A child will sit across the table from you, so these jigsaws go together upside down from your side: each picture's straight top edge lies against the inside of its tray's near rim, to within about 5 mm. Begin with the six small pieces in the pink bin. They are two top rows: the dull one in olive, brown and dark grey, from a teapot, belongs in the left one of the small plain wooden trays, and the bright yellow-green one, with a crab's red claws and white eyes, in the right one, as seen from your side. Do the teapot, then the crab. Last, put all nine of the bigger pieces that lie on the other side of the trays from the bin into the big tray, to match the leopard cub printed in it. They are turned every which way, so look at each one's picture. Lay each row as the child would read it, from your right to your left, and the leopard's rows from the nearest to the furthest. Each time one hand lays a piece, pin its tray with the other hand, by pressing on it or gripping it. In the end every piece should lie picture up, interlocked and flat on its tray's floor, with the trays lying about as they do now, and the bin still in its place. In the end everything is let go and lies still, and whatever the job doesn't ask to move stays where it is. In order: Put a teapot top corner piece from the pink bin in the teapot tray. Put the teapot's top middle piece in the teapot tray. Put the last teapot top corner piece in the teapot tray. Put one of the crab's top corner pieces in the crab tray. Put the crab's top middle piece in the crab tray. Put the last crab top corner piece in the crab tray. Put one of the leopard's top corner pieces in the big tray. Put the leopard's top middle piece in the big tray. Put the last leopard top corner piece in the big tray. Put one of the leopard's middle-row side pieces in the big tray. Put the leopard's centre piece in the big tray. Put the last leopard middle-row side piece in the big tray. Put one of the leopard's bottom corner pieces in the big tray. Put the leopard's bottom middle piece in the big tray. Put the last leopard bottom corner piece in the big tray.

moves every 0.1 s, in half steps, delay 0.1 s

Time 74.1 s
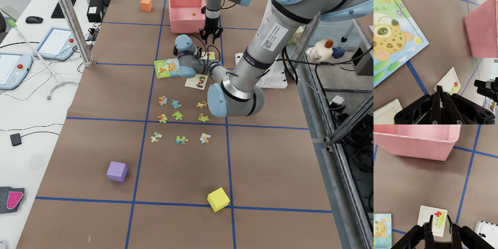C555 R540735563500600500598500522043 L526751537530581550541442570005

R455400721500414500500 L500506493
R454422730500412500500 L500506493
R451440735500412500500 L500506493
R451460740500412500500 L500506493
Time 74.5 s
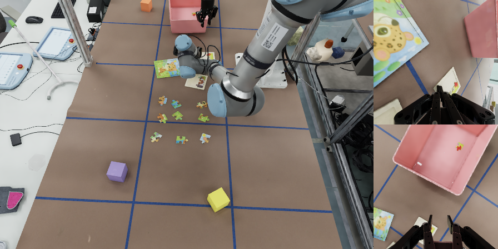C555 R535723589500600500584500555045 L526751537530581550541442570005

R452476743500412500500 L500506493
R451486744500412500500 L500506493
R451492744500412500500 L500506493
R452504745500412500500 L500506493
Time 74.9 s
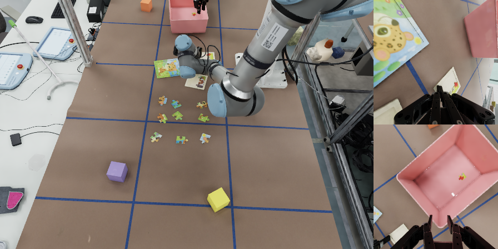C555 R528720618500600500558500581045 L526751537530581550541442570005

R452512745500412500500 L500504493
R458558719500414500500 L500506493
R465602692500416500500 L500506493
R476642637500430500500 L500506493
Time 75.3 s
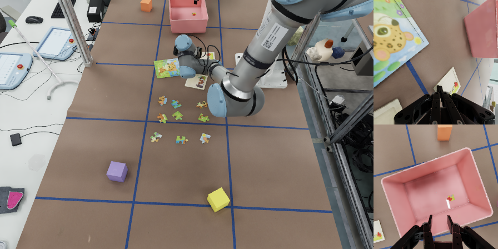C555 R522722646500600500525500597045 L526751537530581550541442570005

R485670589500446500500 L500506493
R493658552500464500500 L500506493
R498642527500480500500 L500506493
R499606513500490500500 L500506493
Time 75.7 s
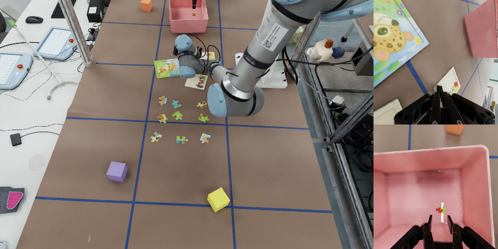C555 R520740659500600500501500600045 L526751537530581550541442570005

R500578507 L500506493
R501552503 L500506493
R501532503 L500506493
R502520501 L500506493
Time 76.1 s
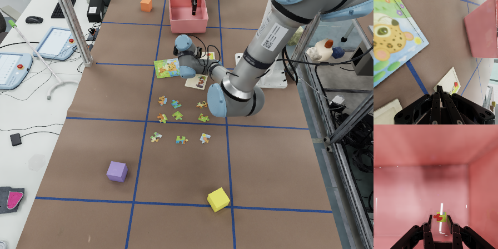C555 R520750660500600500498500600045 L526751537530581550541442570005

R500512500 L500506493
R500508500 L500506493
R500506500 L500506493
L500504493
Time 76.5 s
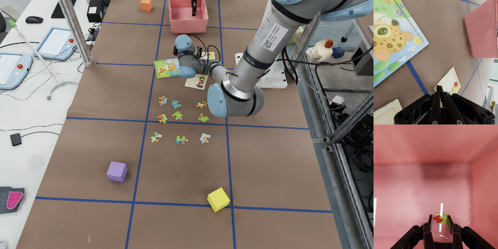C555 R520752660500600500497500600045 L526751537530581550541442570005

L500506493
L500506493
L500506493
L500506493
L500506493
L500506493
L500506493
L500506493
L500506493
L500506493
R500498500 L500504493
L500506493
L500506493
L500506493
L500506493
L500506493
L500506493
L500506493
L500506493
L500504493
L500506493
L500506493
L500506493
L500506493
L500506493
L500506493
L500504493
R500500500500500500479 L500506493
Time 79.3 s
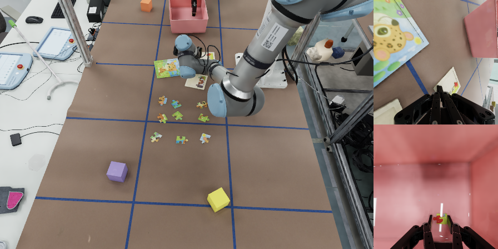C555 R520752660500600500498500600045 L526751537530581550541442570005

R500500500500500500479 L500506493
R500500500500500500479 L500506493
L500506493
R500500500500500500488 L500506493
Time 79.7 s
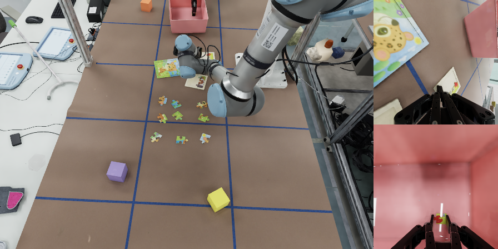C555 R520752660500600500498500600037 L526751537530581550541442570005

R500500500500500500488 L500506493
R500500500500500500488 L500506493
L500506493
L500506493
L500506493
L500504493
L500504493
L500506493
L500506493
L500506493
R500486500 L500502496
R500474500 L499498497
R500434500 L499496497504500498495
R500398500500502500490 L501496498511500493514
R502354489500516500490 L501494498521500487500
